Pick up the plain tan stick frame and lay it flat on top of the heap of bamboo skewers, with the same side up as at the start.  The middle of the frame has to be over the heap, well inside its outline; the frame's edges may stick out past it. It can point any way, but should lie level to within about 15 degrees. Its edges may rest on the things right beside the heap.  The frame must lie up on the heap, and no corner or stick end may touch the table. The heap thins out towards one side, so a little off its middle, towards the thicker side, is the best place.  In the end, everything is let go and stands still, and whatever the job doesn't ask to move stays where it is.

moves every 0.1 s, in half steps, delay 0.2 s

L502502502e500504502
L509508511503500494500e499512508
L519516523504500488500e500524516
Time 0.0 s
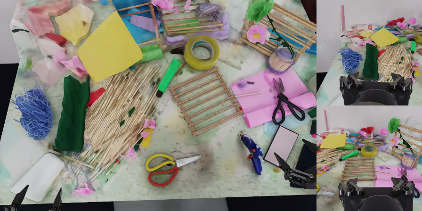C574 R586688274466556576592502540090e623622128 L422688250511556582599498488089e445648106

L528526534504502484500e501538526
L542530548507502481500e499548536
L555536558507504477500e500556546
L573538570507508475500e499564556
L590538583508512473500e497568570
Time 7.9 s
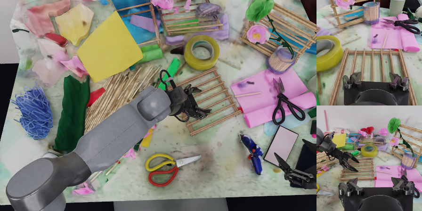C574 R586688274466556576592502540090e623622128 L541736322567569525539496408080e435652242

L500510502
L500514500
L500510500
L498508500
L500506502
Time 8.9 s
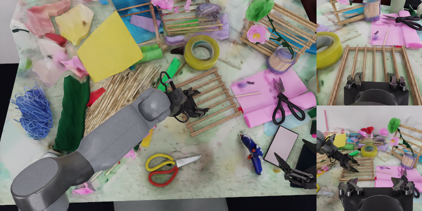C574 R586688274466556576592502540090e623622128 L541740322567569526539497408063e436652243

L498502500500500500460
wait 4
L498492500
L498482500
L498456502
L501432504
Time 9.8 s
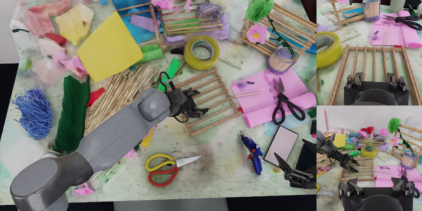C574 R586688274466556576592502540090e623622128 L541739322567570526539496408063e435652243

L495412505
L488406500
L482424502e459456507
L484442500e467460508
L490472499
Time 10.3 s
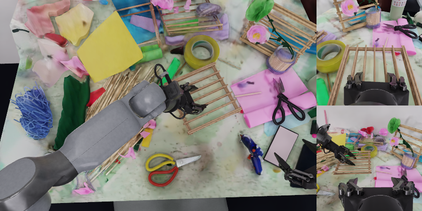C574 R586688274466556576592502540090e623622128 L537724322567570526540496408063e428646243

L500488498
L506494497
L504494499
L504494499
L504494499
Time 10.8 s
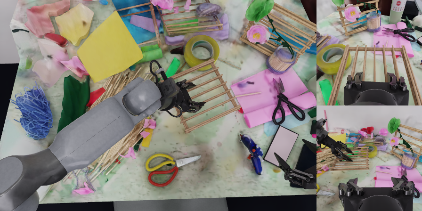C574 R586688274466556576592502540090e623622128 L534719322567570526539496408063e424642243

L504494501
L504494501
L504494501
L504494501
L504494501
L504494501
L504494501
L502496500
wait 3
L490490501
L480480499
L444468497500504502490
L416462491502510502490e437446486
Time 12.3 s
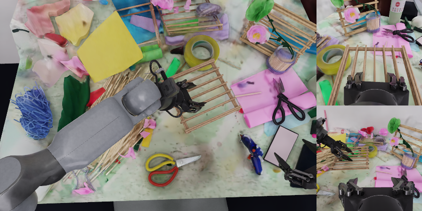C574 R586688274466556576592502540090e623622128 L534717321567570526539496408063e422640243

L390466495504512503490e429438476
L383476486503516504490
L379488488505516507490
L379492488503516504490
L377504488503516504490
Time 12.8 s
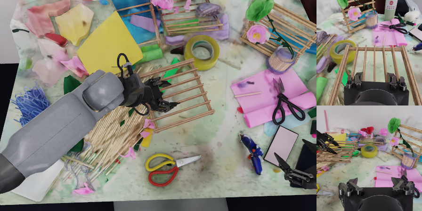C574 R586688274466556576592502540090e623622128 L510710319568571519528499404063e407629237

L372516493503516504490
L378534492503514504490
L384546495503510506490
L406562491501508504490
L428572494500506502490
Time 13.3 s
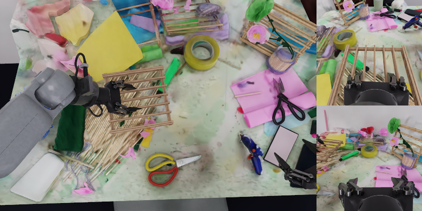C574 R586688274466556576592502540090e623622128 L480712315569572511513503401063e398624230

L452576494
L470572498
L484558498
L488548498
L492532501
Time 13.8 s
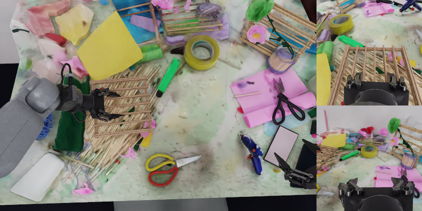C574 R586688274466556576592502540090e623622128 L468728314568573509508504400063e400629230

L494524499
L496516497
L496512497
L496510497
L495510495
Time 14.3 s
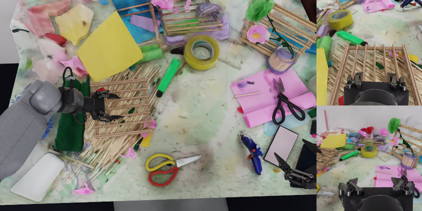C574 R586688274466556576592502540090e623622128 L467733314568572509509504400063e402631231

L495510495
L495510495
L495510495
L495510495
L495508495
L495508495
L497506496500500502517
L497504496500500502516
L497500496500500502514
L498496498
L498484500
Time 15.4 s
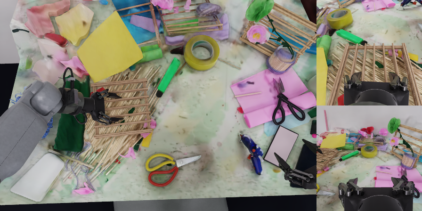C574 R586688274466556576592502540090e623622128 L467734314568573509509504400075e402631231

L498474500
L486448498
L476428497
L458418498500500498511
L450418493500502498511
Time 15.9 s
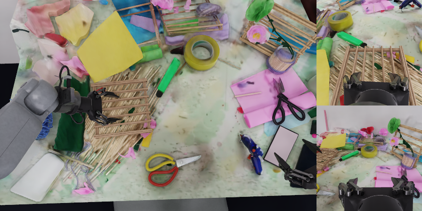C574 R586688274466556576592502540090e623622128 L464727313567574509509504400078e398628228

L450438493500500500507
L462454495
L484478496
L496490501
hold
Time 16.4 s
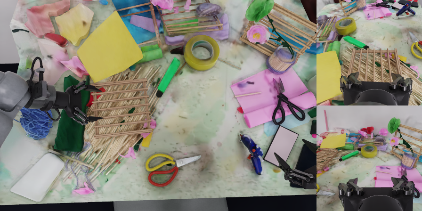C574 R586688274466556576592502540090e623622128 L453712311568573508509503400089e392620223

hold
hold
hold
hold
hold
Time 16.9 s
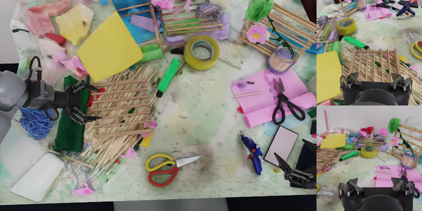C574 R586688274466556576592502540090e623622128 L453711311568573508509503400089e392620222

hold
hold
hold
hold
hold
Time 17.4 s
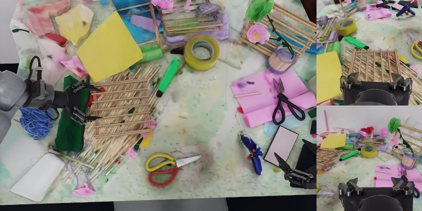C574 R586688274466556576592502540090e623622128 L453711311568573508509503400089e392620222

hold
hold
hold
hold
hold
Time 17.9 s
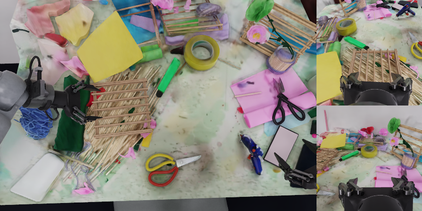C574 R586688274466556576592502540090e623622128 L453711311568573508509503400089e392620222

done
